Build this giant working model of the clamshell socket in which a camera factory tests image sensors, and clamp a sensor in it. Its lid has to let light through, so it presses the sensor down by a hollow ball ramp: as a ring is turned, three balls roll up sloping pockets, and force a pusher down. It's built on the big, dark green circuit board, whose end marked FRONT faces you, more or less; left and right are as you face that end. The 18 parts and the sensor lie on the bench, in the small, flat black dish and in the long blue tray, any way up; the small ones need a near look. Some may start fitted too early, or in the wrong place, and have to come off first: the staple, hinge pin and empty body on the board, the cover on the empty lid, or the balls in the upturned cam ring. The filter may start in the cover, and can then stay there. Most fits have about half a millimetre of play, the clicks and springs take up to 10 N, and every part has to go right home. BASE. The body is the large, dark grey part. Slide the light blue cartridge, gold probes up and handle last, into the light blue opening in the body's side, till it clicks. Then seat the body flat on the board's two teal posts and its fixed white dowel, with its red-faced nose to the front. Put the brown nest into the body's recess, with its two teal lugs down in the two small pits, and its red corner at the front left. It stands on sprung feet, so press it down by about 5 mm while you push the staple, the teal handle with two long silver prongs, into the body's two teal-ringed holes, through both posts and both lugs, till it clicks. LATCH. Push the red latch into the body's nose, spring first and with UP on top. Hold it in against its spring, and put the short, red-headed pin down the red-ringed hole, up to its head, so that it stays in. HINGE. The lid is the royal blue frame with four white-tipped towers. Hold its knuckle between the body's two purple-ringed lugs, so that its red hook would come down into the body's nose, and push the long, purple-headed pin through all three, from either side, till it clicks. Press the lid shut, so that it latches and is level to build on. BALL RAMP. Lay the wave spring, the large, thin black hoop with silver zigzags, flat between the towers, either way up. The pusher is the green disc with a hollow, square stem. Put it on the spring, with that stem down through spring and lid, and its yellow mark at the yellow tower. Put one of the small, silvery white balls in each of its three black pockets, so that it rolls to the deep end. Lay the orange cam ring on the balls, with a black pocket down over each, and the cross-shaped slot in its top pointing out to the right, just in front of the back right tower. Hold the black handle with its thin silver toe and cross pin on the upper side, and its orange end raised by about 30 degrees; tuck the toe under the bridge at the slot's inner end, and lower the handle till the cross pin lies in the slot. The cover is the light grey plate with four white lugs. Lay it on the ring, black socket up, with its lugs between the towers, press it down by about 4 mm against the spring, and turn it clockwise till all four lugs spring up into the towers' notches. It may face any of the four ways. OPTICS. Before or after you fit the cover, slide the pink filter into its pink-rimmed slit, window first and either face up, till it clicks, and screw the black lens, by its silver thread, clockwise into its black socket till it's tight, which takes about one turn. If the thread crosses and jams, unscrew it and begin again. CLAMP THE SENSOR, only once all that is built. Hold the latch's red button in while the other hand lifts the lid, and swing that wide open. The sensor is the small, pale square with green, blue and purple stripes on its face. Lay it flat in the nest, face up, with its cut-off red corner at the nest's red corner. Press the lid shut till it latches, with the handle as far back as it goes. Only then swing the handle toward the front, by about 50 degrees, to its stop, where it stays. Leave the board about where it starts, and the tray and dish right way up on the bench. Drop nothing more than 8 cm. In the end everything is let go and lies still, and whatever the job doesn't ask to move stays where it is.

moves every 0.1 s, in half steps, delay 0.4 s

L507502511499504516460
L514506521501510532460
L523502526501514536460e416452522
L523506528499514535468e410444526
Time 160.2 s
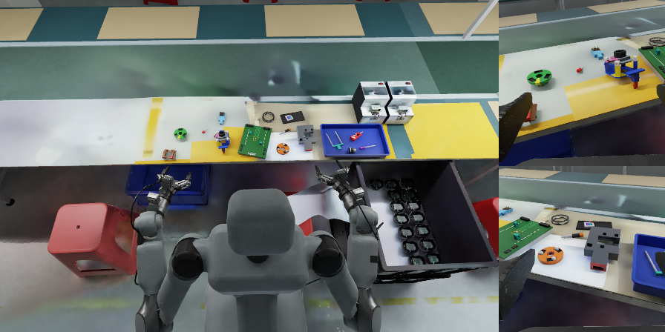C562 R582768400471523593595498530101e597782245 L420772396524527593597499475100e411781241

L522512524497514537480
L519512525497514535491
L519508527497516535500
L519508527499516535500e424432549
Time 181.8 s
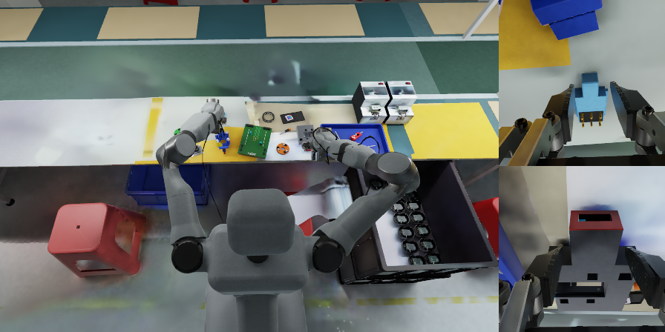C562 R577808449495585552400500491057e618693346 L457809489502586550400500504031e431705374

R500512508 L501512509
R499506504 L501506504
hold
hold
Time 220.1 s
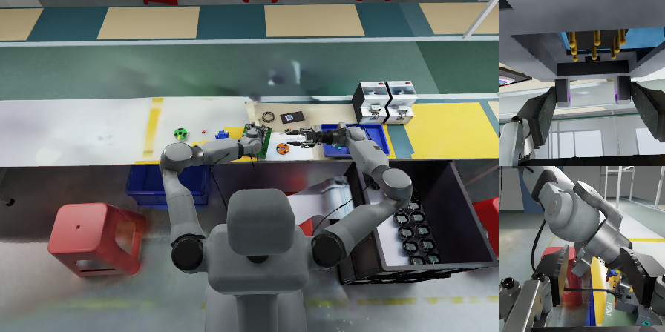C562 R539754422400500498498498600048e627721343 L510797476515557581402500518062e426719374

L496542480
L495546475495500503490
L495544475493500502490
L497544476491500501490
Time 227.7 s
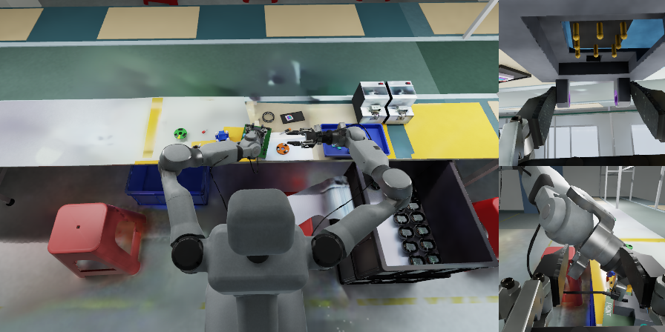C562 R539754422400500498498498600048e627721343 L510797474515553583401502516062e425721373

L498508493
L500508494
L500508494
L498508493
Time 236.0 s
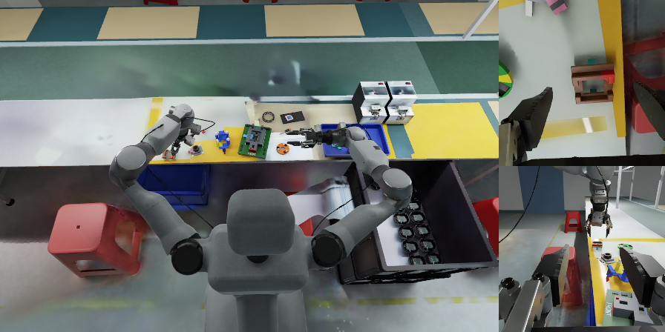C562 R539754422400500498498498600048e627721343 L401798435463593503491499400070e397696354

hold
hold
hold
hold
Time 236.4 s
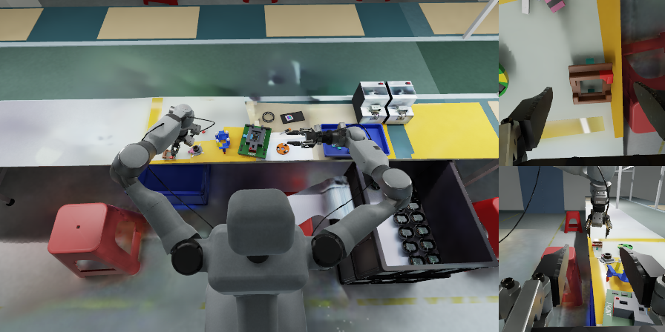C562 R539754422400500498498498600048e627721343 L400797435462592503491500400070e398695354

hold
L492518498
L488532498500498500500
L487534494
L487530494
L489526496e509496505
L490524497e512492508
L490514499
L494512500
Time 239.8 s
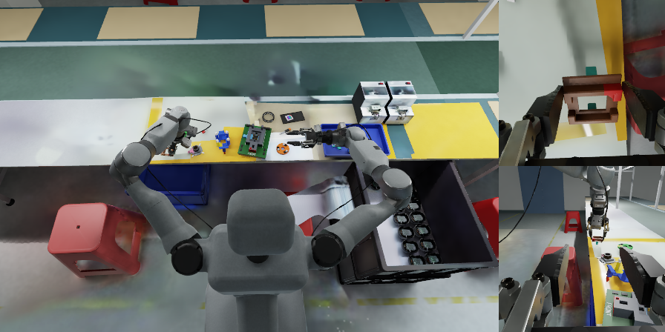C562 R539754422400500498498498600048e627721343 L397799436463593504486499401051e399692354

L540480506498520499490
L555484507497524497490
L560482508499524497490
L562482511501524498490
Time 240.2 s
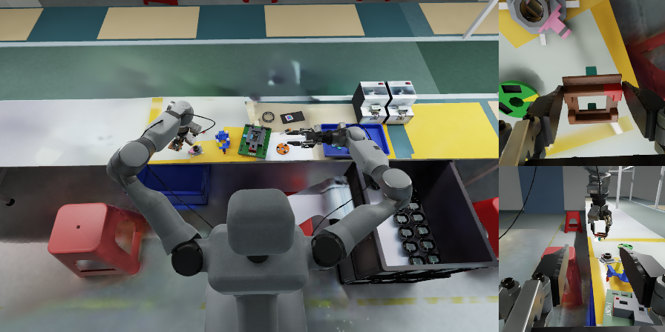C562 R539754422400500498498498600048e627721343 L408792438470595510463498407051e401686352

L568486511501526496490
L572486512499526496490
L572488512499524497490e534482513
L573490514501524498490e536482513
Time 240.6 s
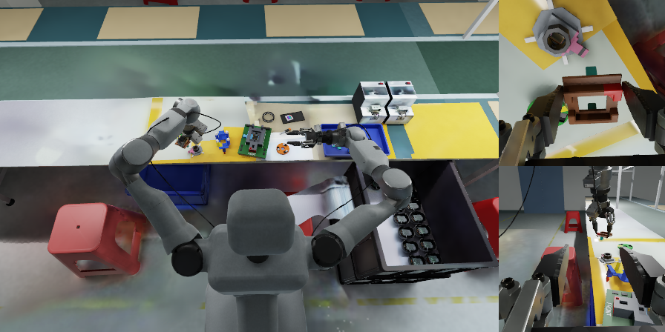C562 R539754422400500498498498600048e627721343 L418788439473596513449497414051e404682353

L569490513503524499490
L542494507500514500490
L546496506500516500490
L560496510503520499490
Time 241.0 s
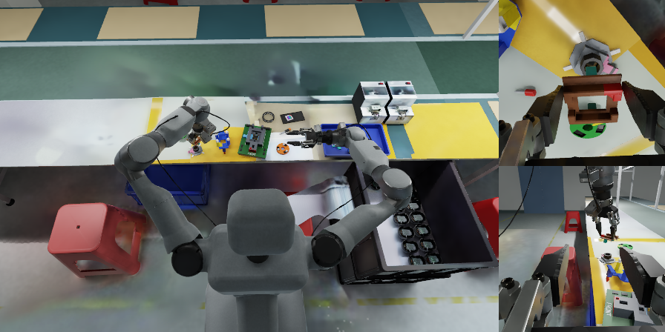C562 R539754422400500498498498600048e627721343 L433786442479596517434499425051e409680355

L574498511501524498490
L549500503500516500490
L548500509503514499490
L560502510503520499490
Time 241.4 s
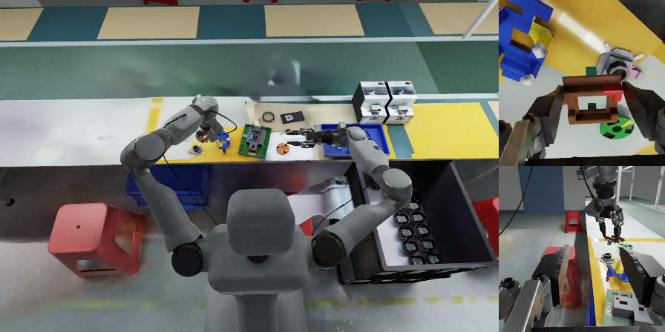C562 R539754422400500498498498600048e627721343 L445784445482596522424501435051e414679357

L577502509501526498490
L548502507500516500490
L546502508502514501490
L559504512502520501490
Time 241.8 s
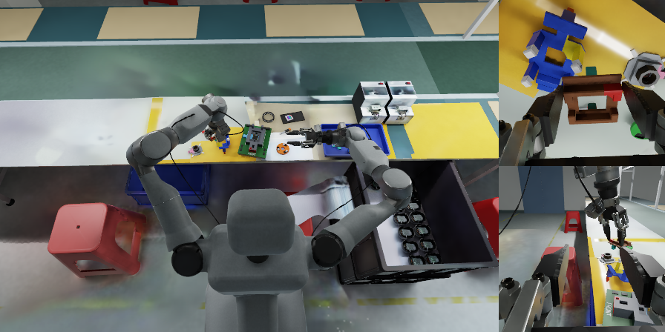C562 R539754422400500498498498600048e627721343 L455784446486596524417502445051e418678359

L576506511503526499490
L546504508503516499490e508518513
L544508506502514501490e506522514
L560510508503522499490
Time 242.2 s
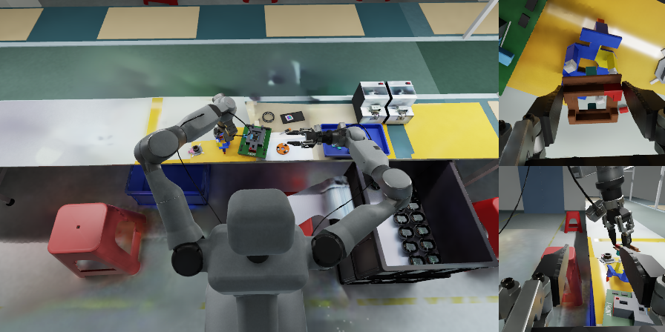C562 R539754422400500498498498600048e627721343 L467784448489596527410502457051e423679362

L571512508503526499490
L566512510504526501490
L568514511506528502490
L556514507504522501490e512530516
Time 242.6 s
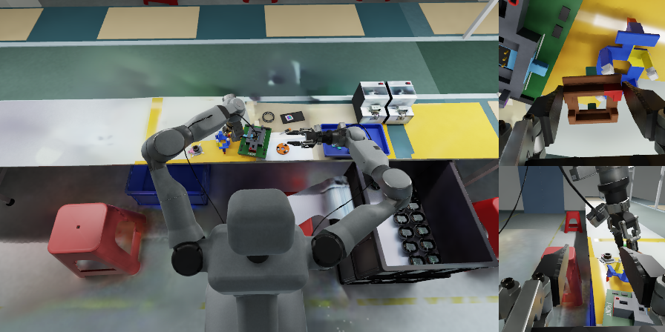C562 R539754422400500498498498600048e627721343 L478785451493595530404503470051e427682365

L549518505504524501490e503536516
L551520505504526499490
L541518502504520501490
L535518503506520502490
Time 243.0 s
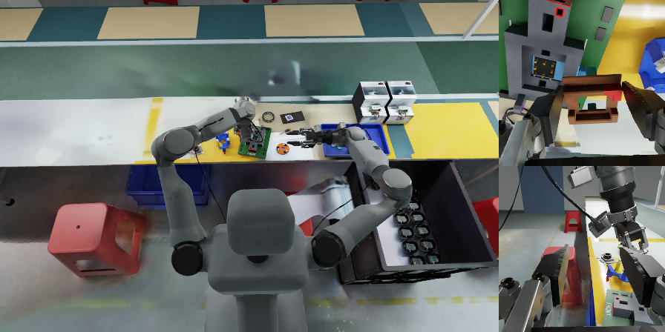C562 R539754422400500498498498600048e627721343 L492787453499594535401502490051e433684367

L526518504506520502490e495526509
L521520498503518503490e493528508
L520518496500514500490
L511510497500508500490
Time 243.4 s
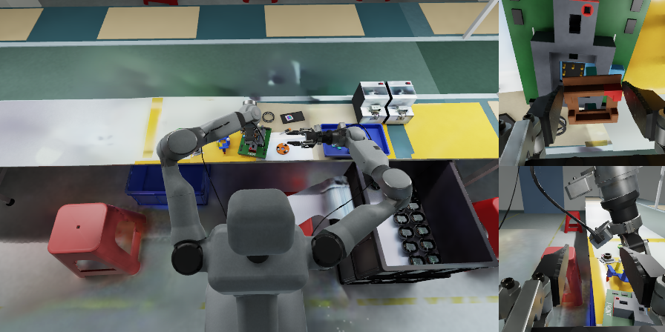C562 R539754422400500498498498600048e627721343 L501790454504592538400501507051e435689370

L503510499
L503514499
L503514499
L501514498e490522505
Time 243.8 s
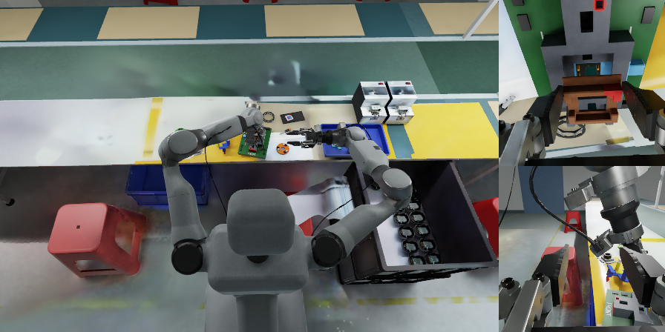C562 R539754422400500498498498600048e627721343 L505793455507591540402500518051e435693371

L498514499e490524505
L501514498
L500506500
hold
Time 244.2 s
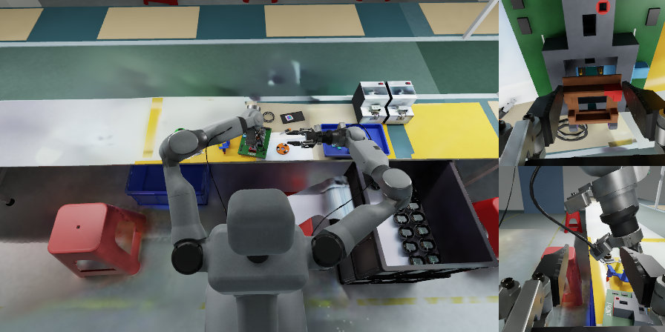C562 R539754422400500498498498600048e627721343 L506794455507591540402499519051e435694372

hold
hold
hold
hold
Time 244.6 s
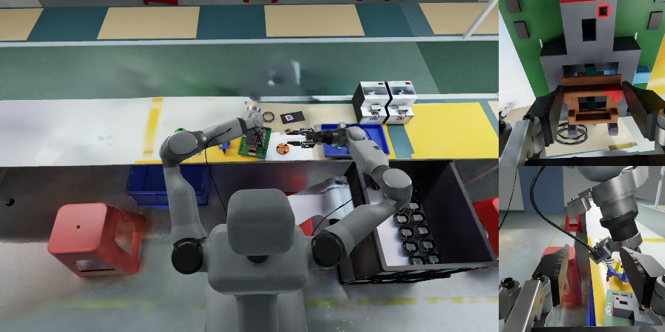C562 R539754422400500498498498600048e627721343 L506796455507591540402499519051e434697372

L497506497499500497490
L495510494497500497490
L497508495
L499506496
L501504498
L501506498
L501508498
L501508498
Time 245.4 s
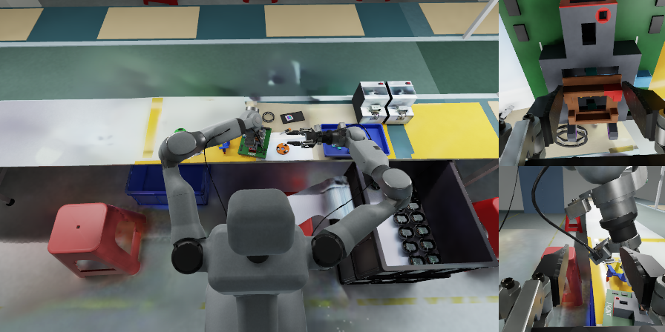C562 R539754422400500498498498600048e627721343 L505797454508592539402501519051e433697372

L500508500
L500510500e495514503
L501510498e495516503
L499512497
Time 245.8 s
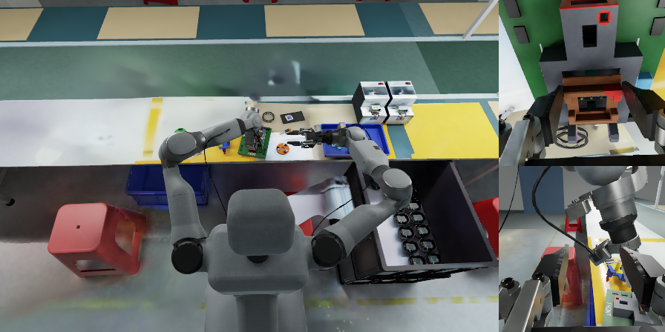C562 R539754422400500498498498600048e627721343 L505798454509592539402501519051e433698372

L500500500
hold
hold
hold
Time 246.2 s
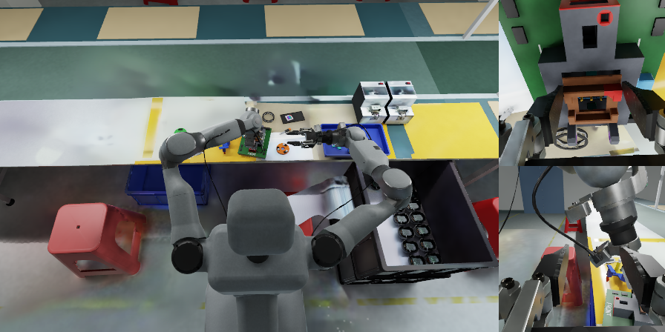C562 R539754422400500498498498600048e627721343 L505799454509592539402501519051e432699373

hold
L500496500
L500490500
L501490498
L501492496
L501496496
L501500498
L500502500
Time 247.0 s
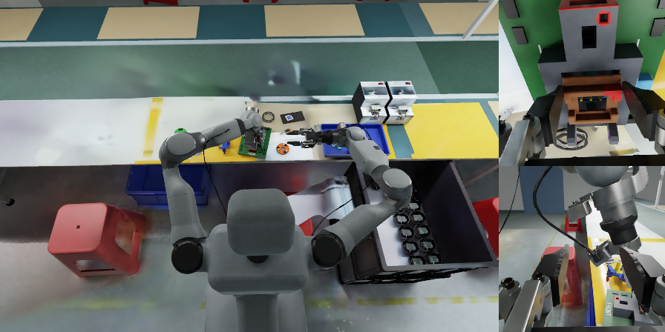C562 R539754422400500498498498600048e627721343 L505798454508592538402501519051e432699373

L500504500
L501506498
L501506498
L501506498
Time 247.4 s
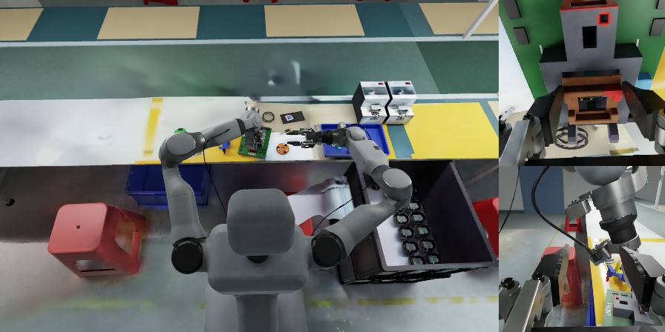C562 R539754422400500498498498600048e627721343 L505798454508592539402501519051e432699373

L501508498
L501510498e495514503
L501510498e495514503
L501506498
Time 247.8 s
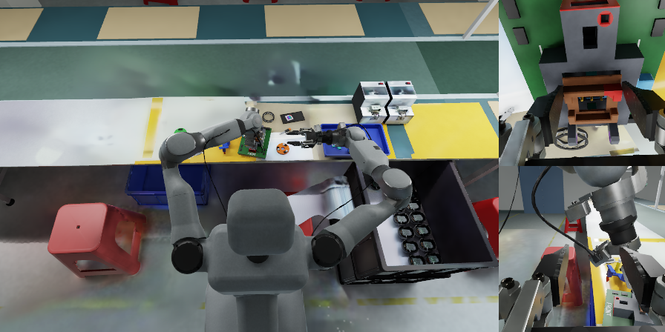C562 R539754422400500498498498600048e627721343 L505799454508592539402501519051e432700373

hold
hold
hold
hold
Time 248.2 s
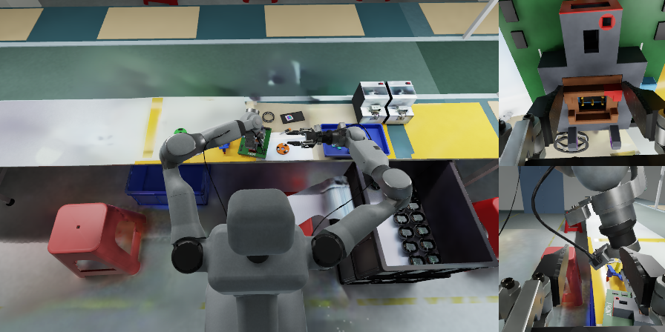C562 R539754422400500498498498600048e627721343 L505800454508592539402501519051e432701373

hold
R500500500500500500485 L501500498502502501514
R500500500500500500485 L501500498502502501506
R500500500500500500490
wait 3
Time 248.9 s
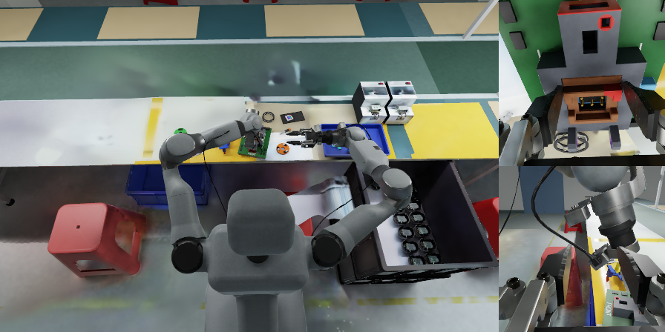C562 R539754422400500498498498600039e627721343 L505801454508592539402501520055e431702373

hold
R521512507492504491500 L497472491
R544526512484508484500 L492444479
R552526514486508485500 L496436478
R556530515485510481500 L502466488
R560534517482512476500 L502492494
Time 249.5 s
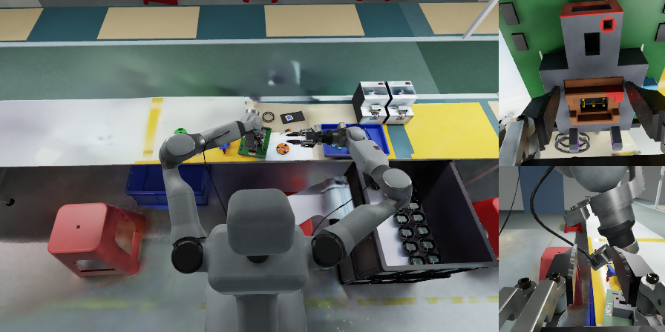C562 R539754422400501498498500600033e627720342 L505800453509592539402501520057e431701373

R546520514488510484500
R542520513488512484500
R552532514482514476500
R562530515483516474500
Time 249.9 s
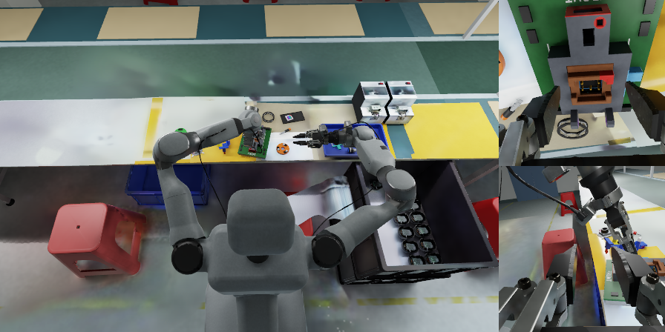C562 R549760424401515503505512599033e629718340 L505791450509591540402501519057e428696371

R560530517485518474500
R558530514485520474500
R555530511485520474500
R551526512486520472500
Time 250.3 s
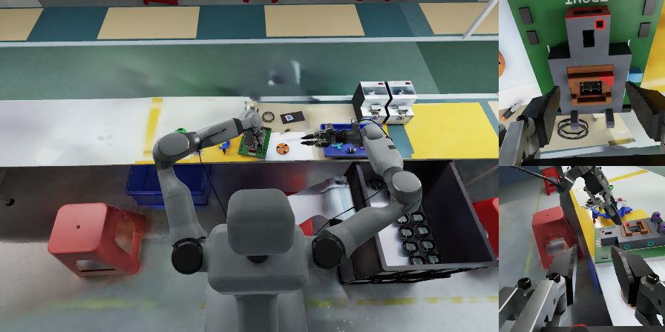C562 R560766427405531510517521596033e631714336 L504791450509591539402501520057e428696371

R551526512487520473500
R549524511489520476500
R551526510487522475500
R551526510489522476500
